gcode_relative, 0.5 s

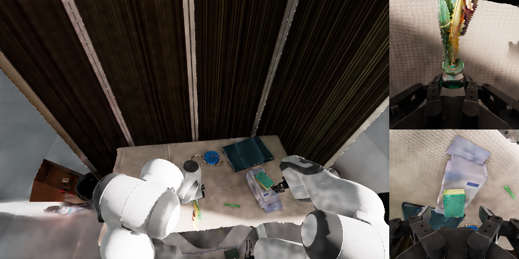R 367 -365 165, 38 27 -88, -58 82 0, 85. L 354 92 73, 3 0 -100, -21 98 0, 37. Camera -104 66 1131, 67 0 -74, -2 -100 -2

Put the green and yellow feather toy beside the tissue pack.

T1 G91 G1 X0.0 Y-0.3 Z0.0 A0.0 B0.0 C0.0 S85.0
T2 G91 G1 X46.9 Y-55.5 Z0.8 A-0.3 B-0.2 C0.3 S0.2
